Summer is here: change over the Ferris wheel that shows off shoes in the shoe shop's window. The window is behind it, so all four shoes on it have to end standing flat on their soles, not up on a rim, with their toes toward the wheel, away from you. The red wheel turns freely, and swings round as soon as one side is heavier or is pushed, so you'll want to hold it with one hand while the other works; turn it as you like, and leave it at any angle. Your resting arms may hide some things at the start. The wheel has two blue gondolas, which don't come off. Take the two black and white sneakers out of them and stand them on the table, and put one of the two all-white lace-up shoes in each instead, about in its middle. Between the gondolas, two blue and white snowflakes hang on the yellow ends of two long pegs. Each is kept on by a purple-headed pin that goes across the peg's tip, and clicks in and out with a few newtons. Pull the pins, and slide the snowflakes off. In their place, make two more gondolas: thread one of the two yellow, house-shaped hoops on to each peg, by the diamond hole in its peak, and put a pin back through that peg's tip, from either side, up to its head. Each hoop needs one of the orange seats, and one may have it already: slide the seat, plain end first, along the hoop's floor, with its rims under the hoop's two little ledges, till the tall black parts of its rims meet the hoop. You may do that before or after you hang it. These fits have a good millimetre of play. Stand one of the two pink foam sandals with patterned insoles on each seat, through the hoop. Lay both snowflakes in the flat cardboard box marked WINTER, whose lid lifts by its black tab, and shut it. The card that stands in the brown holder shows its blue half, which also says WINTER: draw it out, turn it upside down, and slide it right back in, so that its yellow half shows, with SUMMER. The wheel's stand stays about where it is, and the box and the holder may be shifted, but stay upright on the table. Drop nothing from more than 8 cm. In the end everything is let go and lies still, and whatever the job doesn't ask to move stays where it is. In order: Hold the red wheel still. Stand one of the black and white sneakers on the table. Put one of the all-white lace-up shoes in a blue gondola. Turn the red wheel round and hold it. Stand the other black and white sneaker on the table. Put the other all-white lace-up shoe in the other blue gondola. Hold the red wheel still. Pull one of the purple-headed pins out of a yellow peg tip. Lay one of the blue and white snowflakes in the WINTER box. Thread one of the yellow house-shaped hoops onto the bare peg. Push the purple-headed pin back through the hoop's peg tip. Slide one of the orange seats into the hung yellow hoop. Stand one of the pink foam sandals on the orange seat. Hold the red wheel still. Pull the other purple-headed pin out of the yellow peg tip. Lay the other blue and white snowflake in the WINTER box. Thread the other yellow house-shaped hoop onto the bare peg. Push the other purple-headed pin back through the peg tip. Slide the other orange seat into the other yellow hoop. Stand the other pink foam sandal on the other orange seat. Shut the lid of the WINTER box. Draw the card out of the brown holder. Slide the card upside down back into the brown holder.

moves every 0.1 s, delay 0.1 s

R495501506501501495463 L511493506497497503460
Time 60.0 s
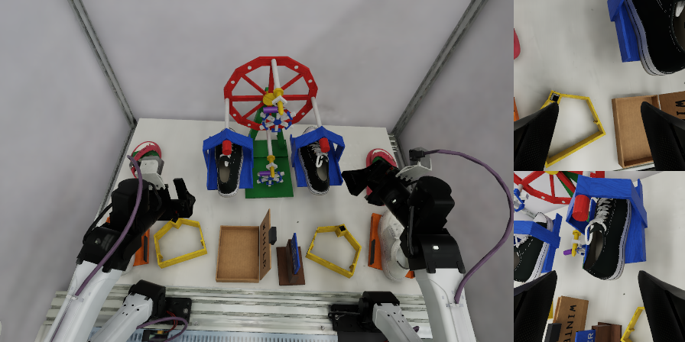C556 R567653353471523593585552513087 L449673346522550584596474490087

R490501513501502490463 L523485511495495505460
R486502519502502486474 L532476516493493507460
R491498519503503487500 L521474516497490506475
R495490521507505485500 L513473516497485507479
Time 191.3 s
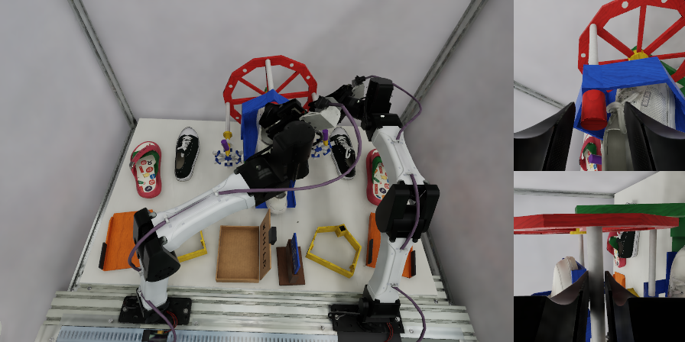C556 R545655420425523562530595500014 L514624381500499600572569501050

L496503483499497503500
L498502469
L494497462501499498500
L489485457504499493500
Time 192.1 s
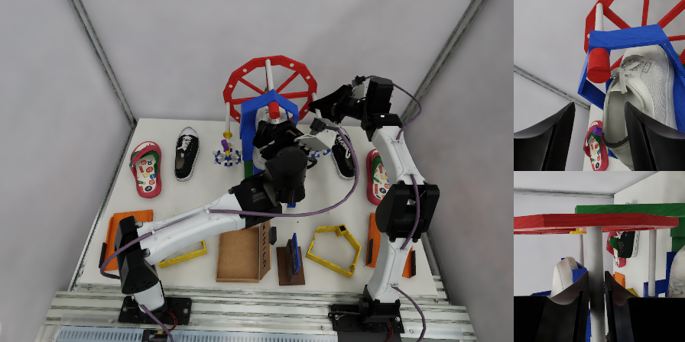C556 R545656420425523562530595500014 L508626368497494600575566506051

R500506500499500505490 L456501498505498476500
R500511500499500510490 L461516501501499478500
R500514500498500513490 L470527503497500482500
R498516499497498516490 L476537504494501485500
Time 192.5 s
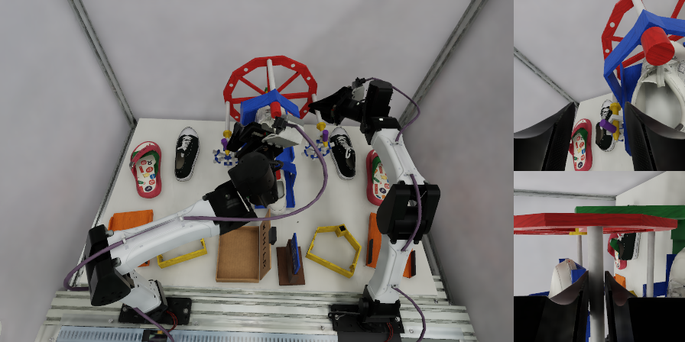C556 R545658420426519564526597501014 L493627368491491599586549512051

R497514499497497517490 L483537503493504486500
R497512499497497517490 L486536502493505487500
R497508499497497515490 L489530502494506488500
R496510499497497517490 L496519500496506491500
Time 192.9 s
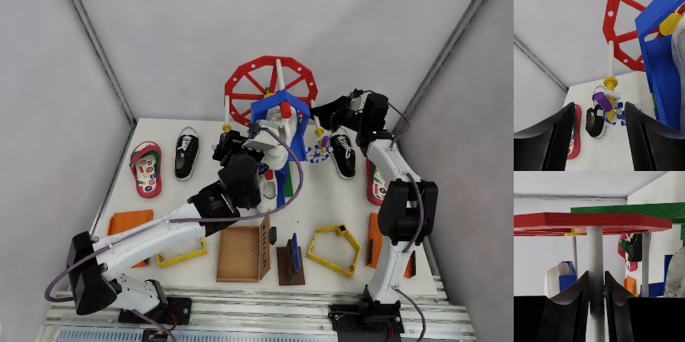C556 R545663420424511565514599500014 L486638370490499599591540510051

R495511499497496519490 L503511499498505494500
R495512499497496520490 L506505498499505496500
R495508499498495516490 L505503498499504498500
R495507499498495515490 L505503498499504499500
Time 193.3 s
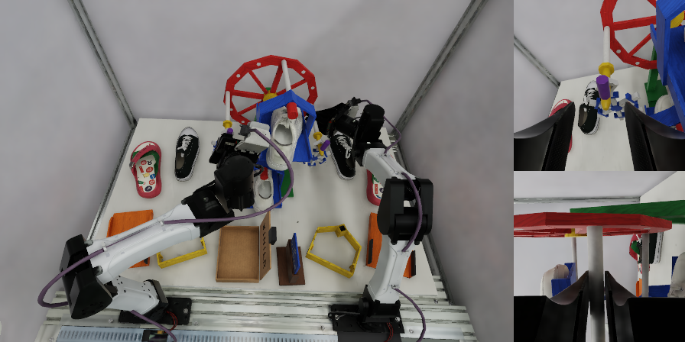C556 R544667420424502565502600499014 L486640370491500600593536508051

R495506499498495514490 L504502498499504499500
R495507499498495515490 L504502498499503499500
R495507499498496515490 L502500498
R496507500498496515490 L501499498
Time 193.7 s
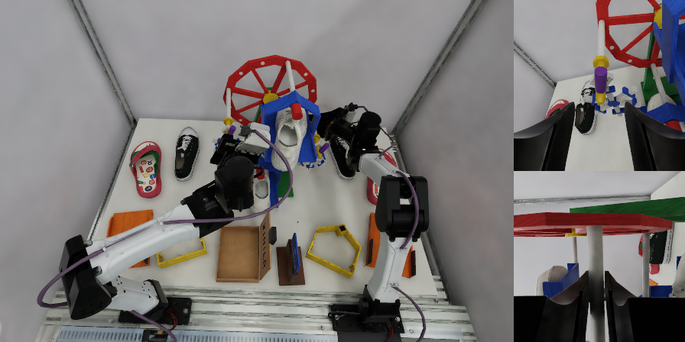C556 R544669420424496565493600499014 L486641370493501600593536506051

R496506500499496513490
R498504500499497511490
R499502500499497508490
R500500500499498507490
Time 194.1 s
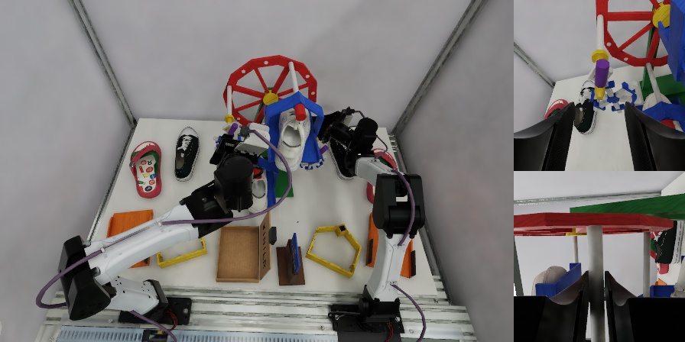C556 R543671420424491564487599498014 L486641370494502600593535505051

R500500500499497506490
R499500500499497506490
R499500500499497506490
R499500500499497506490
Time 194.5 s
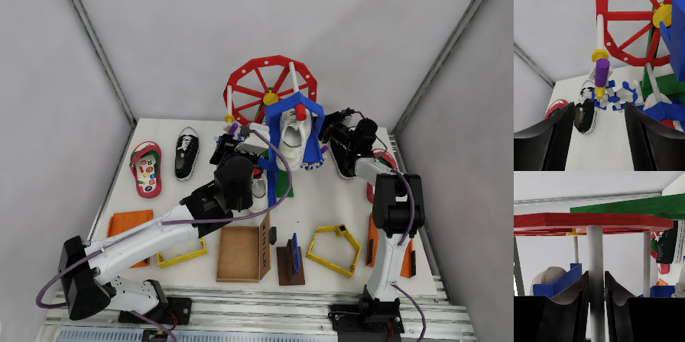C556 R543671420424491564487599498014 L486641370494502600593535505051

R499499500499498505490
R500499500499498504490
R499498500
R500497500
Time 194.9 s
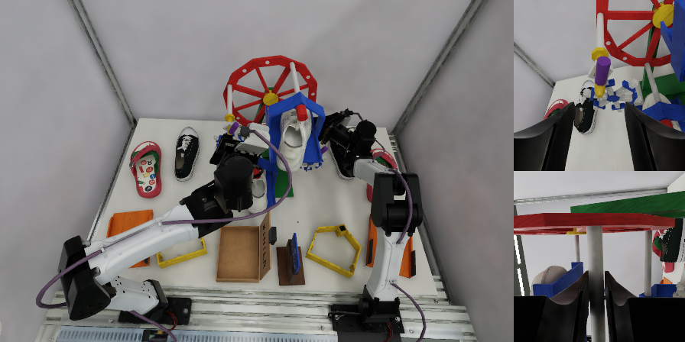C556 R543671420423488563483598498014 L486641370494502600593535505051

R499497500
R500496500
R500497500 L500500507501500500485
R500497501 L500501514501501500485
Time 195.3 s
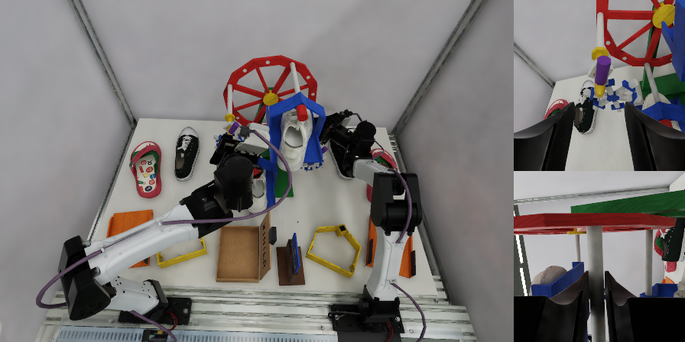C556 R543671420423488563482598497014 L486641370494502600593535505047

R500497500 L499501518501501500489
R500497500 L501501521
R500497500 L504501520
R500497500 L507501515
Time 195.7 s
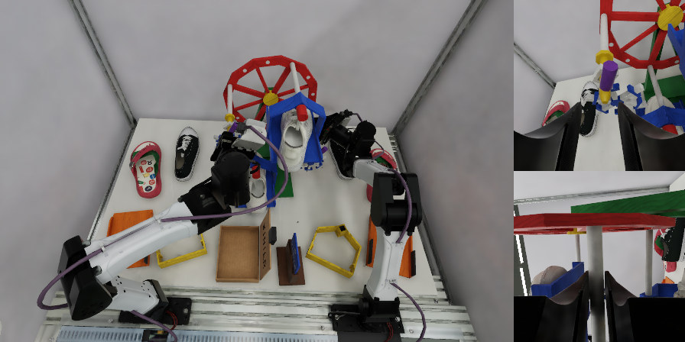C556 R543671420423488563482598497014 L485642373493502600593536506036

R500497500 L506498514
R499497500 L505496513
R499498500 L504495515
R500498501 L504496516
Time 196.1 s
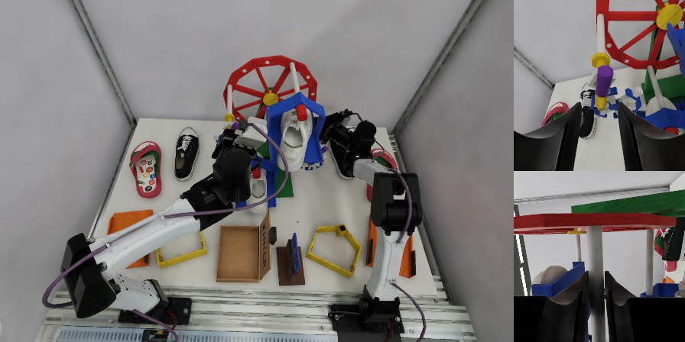C556 R543671420423488562482598497014 L485642376494502600593536505036

L504496515
L504496512
L504496509
L505496507
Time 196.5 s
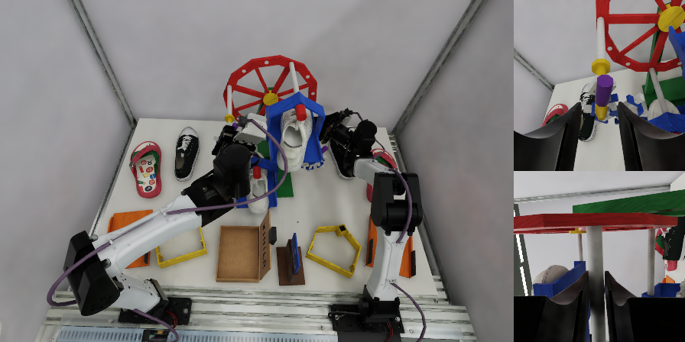C556 R543671420422488562482598497014 L485642378494502600593536505036

L504496507
L504496507
L504496507
L503497506
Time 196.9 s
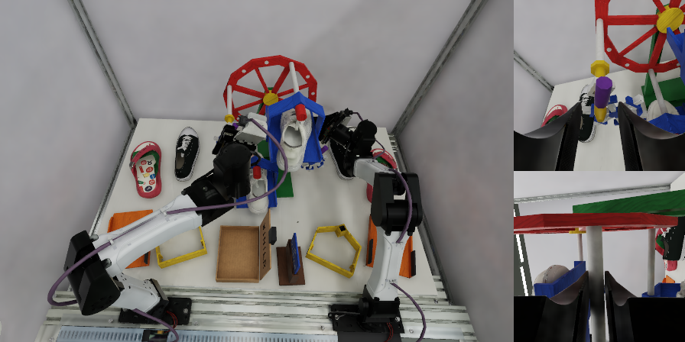C556 R543671420422488562482598497014 L486642379495502600593536504036

L502498504
L501498502
hold
hold
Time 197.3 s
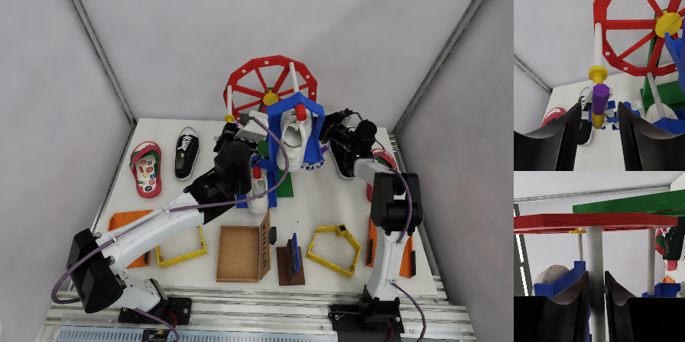C556 R543671420422488562482598497014 L486641380495501600594535504036

hold
hold
hold
L500501500499499500464
L499501500499499500464
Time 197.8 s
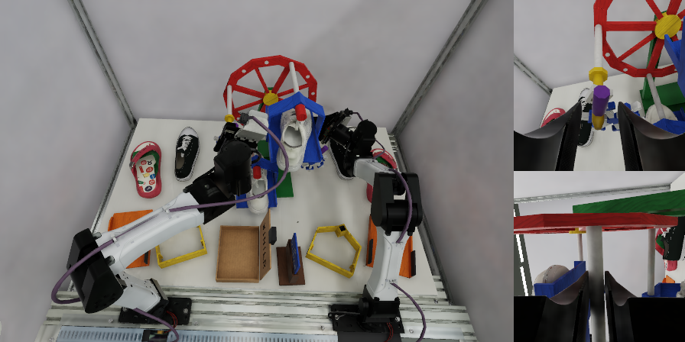C556 R543671420422488562482598497014 L486641380495501600594535504023

L499501500499499500478
L500502499499500500487
L500502499499500500487
L500502499499500500487
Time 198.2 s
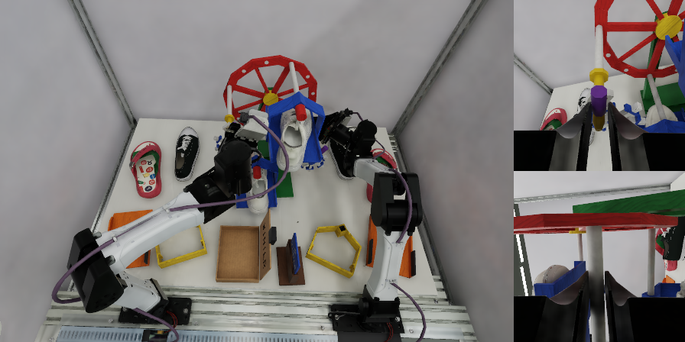C556 R543671420422488562482598497014 L486641380495501600594535505014

L500502499
L500502499
L500502499
L500502499
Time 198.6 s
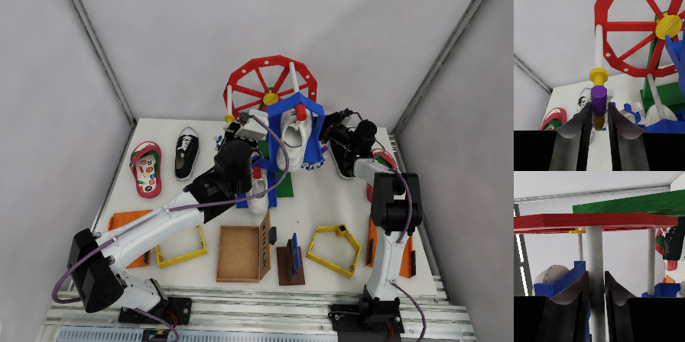C556 R543671420422488562482598497014 L486641380495501600594534505014

L500502499
L500502499
L500502499
hold
L500502500
L499502500
L499502500
L500502500
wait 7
L502496500
L504491500
L505485500
L506479501
L510469501502500498490
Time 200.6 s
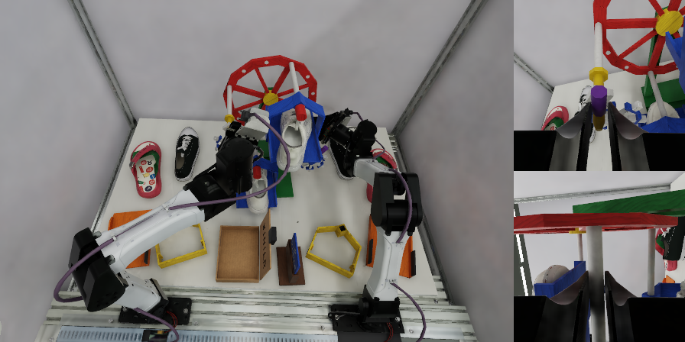C556 R543671420422488562482598497014 L486641380494505600592538504014

L513459500504500496490
L512460500506501494490
L511461499508502491490
R500497499 L508463499510503489490
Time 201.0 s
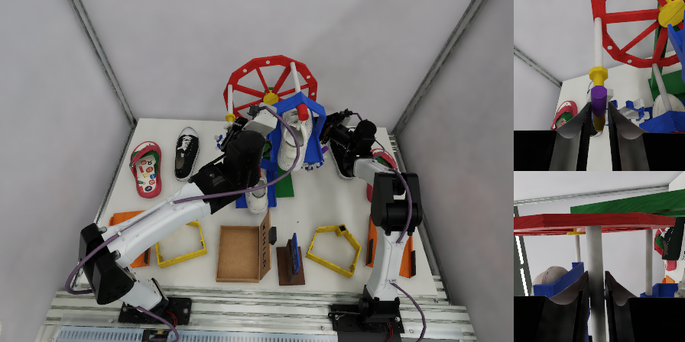C556 R543671420423489562483598496014 L488640380491510599589545504014

R500497499 L507464500510503489490
R500497499 L507464500511503489490
R500497499 L507464500511503489490
R500497499 L507464500511503488490
R500497499 L506465500510502488490
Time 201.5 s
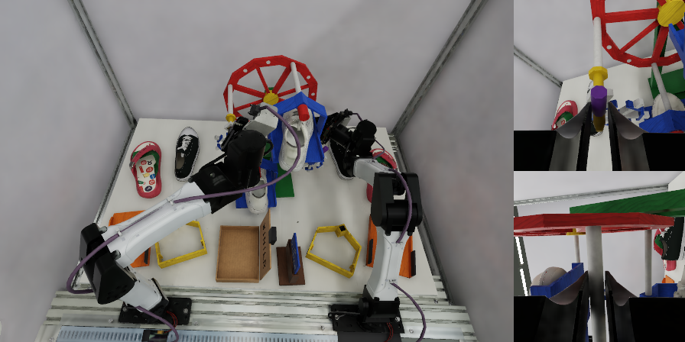C556 R543672420423489562483598496015 L488640380492510599589545503014

R500496498 L505466500510502488490
R500497499 L500482502507500492490
R500498499 L496510502
R499498499 L497522503496498505490
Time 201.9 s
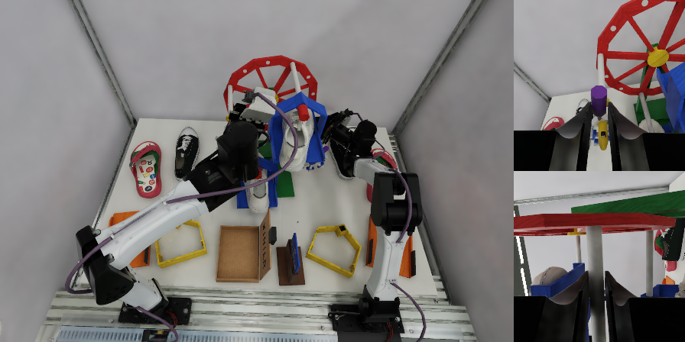C556 R543671420423488562482598497014 L491625380496497600596529505014

R499499499 L498523502495498507490
L498516501496499505490
L497511500496499504490
L497508500497499503490
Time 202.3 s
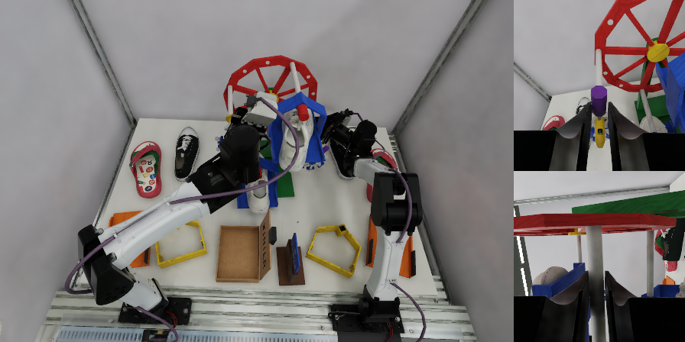C556 R543671420423488562482598497014 L491629380496499600594533504014

L497506500498499502490
L497503500
L498502500
L498500500
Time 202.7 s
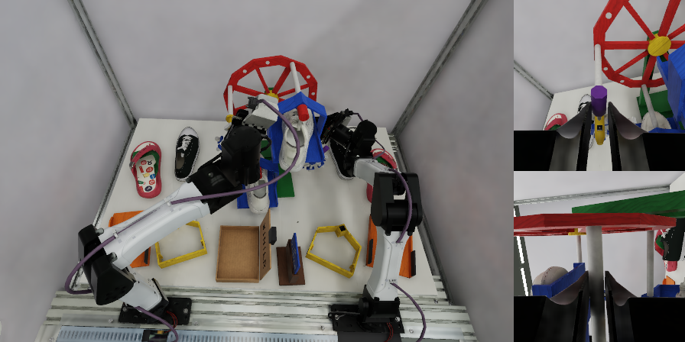C556 R543671420423488562482598497014 L491631380496501600593535503014

hold
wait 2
L485504502496498496490
L471509504491497493490
L459512506488496490490
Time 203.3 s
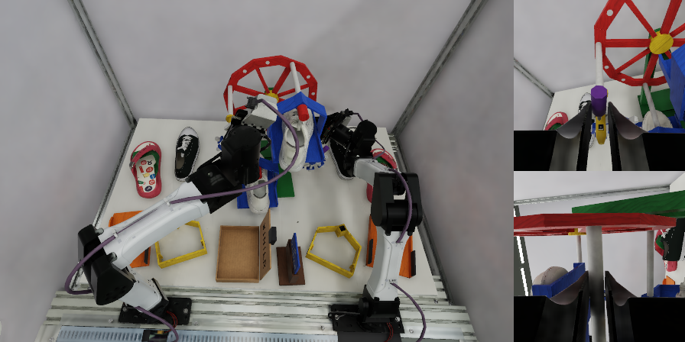C556 R543671420423488562482598497014 L487633381493505600594535505014

L456511504486497488490
L460508502486499486490
L464509501486501485490
L466514501485500485490
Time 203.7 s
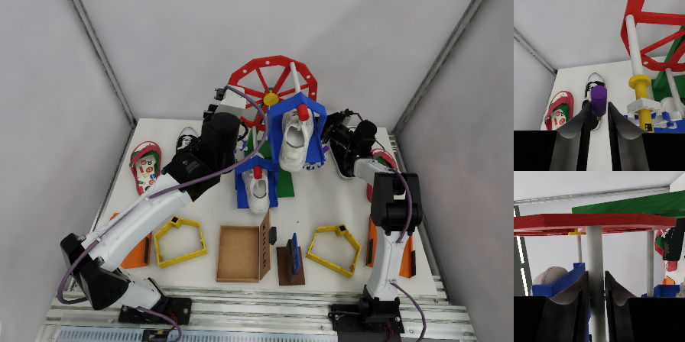C556 R543671420423488562482598497014 L471637384486519597596527508014

L467518500484499484490
L475515500486500485490
L478520498486498484490
L481524498485496483490
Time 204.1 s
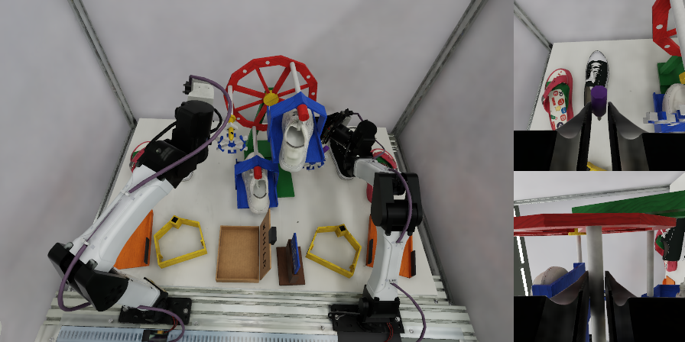C556 R543671420423488562482598497014 L458644385485536592598516510014

L487531496484492482490
L492534496484489481490
L502542496483487482490
L506548496482485483490
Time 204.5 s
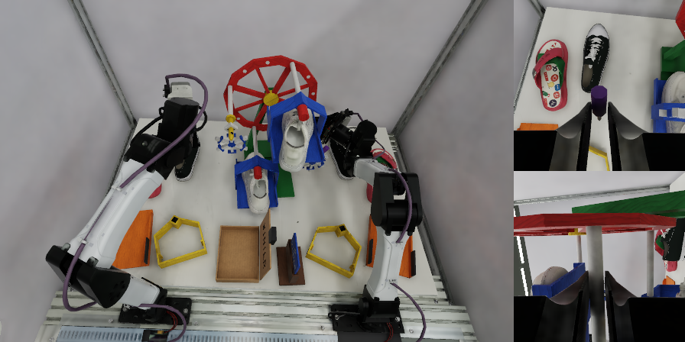C556 R543671420423488562482598497014 L452653383482552583598504519014

L506549495483483483490
L505546494484482483490
L504544493485481483490
L504546493484480483490
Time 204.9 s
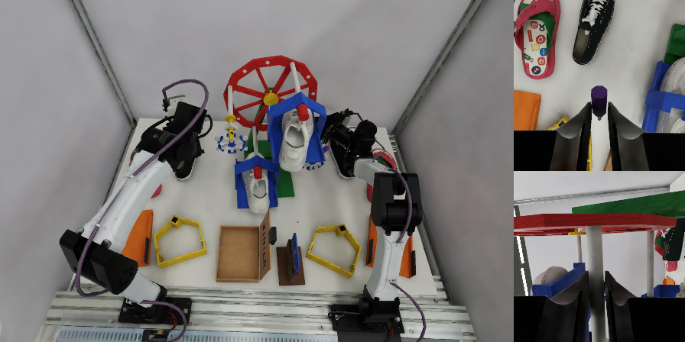C556 R543671420423488562482598497014 L452667381477568570593495535014

L505549492483480483490
L505551492483480484490
L506552491482481484490
L506554489481481485490
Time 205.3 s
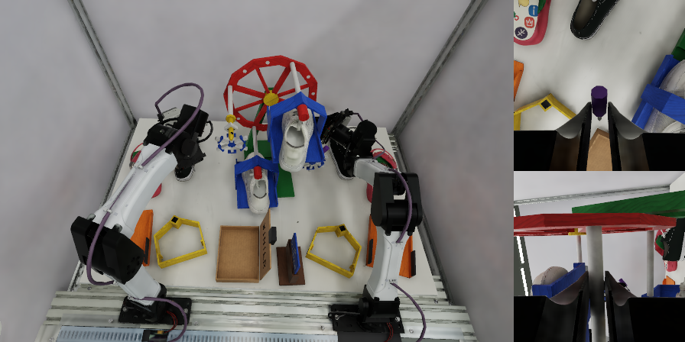C556 R543671420423488562482598497014 L452680379476580555583488554014

L506556489481481485490
L506556488480481485490
L506555488480481484490
L506554488481481484490
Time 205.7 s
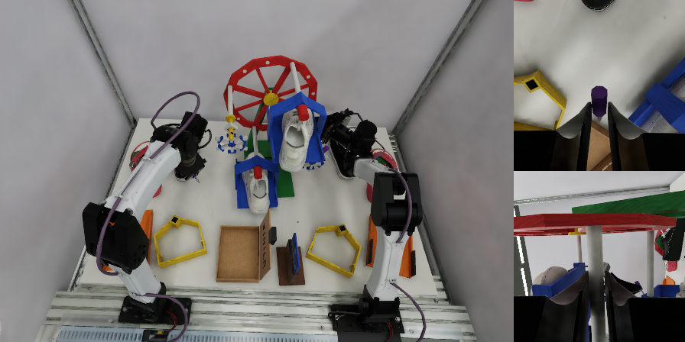C556 R543671420423488562482598497014 L452694376480591536570488570014

L506554487481481484490
L507553487481481485490
L509552490481481484490
L509551491482481484490
